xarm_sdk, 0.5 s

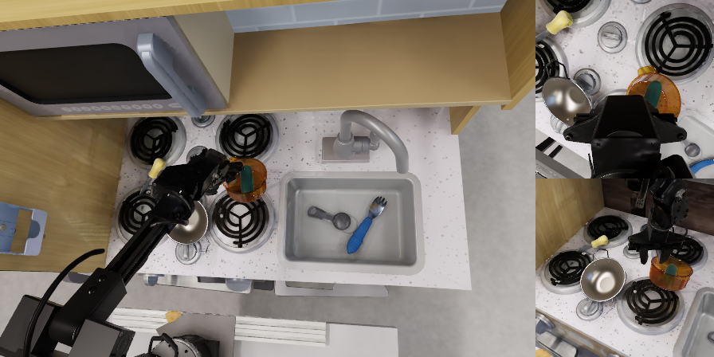R 308 -36 147, 14 17 -97, 54 -84 -7, 26. Camera 151 -249 767, 25 19 -95, 6 -98 -18
arm.set_servo_cartesian([307.6, -35.7, 147.0, -175.7, -12.2, 31.7])
arm.set_gripper_position(396)

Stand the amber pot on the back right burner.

arm.set_servo_cartesian([306.8, -33.9, 119.0, -175.9, -12.6, 32.7])
arm.set_gripper_position(0)
